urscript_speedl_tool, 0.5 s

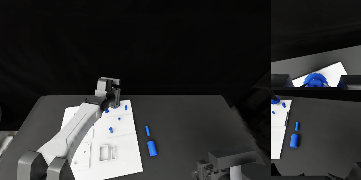R 218 457 41, -12 72 68, 99 0 17, 49. L -112 573 394, 14 68 72, 98 0 -19, 30. Camera 621, 1 76 65, 100 -2 0

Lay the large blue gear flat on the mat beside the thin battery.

speedl(in_tool([0.000, 0.000, 0.000, 0.00, 0.00, 0.00]), a=5) # right
rq_move(86) # right
speedl(in_tool([0.008, 0.006, -0.004, 0.00, 0.00, 0.00]), a=5) # left
rq_move(255) # left
